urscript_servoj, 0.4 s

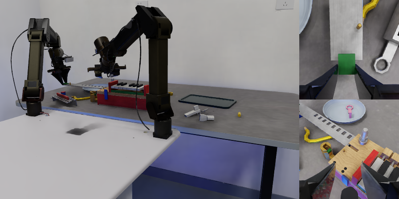R joints 68 91 60 -5 24 15, 244 82 152, 64 51 -58, 63 -78 0, 37. L joints 29 118 100 -77 14 120, 348 444 77, 0 -27 -96, -100 2 -1, 24. Camera -817 -631 371, 88 40 -26, 41 -91 -1
servoj([1.1866, 1.5953, 1.0418, -0.0874, 0.4176, 0.2613]) # right
rq_move(144) # right
servoj([0.4992, 2.0681, 1.7374, -1.3363, 0.2445, 2.0958]) # left
rq_move(184) # left

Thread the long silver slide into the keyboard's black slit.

rq_move(142) # right
servoj([0.4850, 2.0482, 1.7082, -1.3191, 0.2467, 2.0785]) # left
rq_move(255) # left
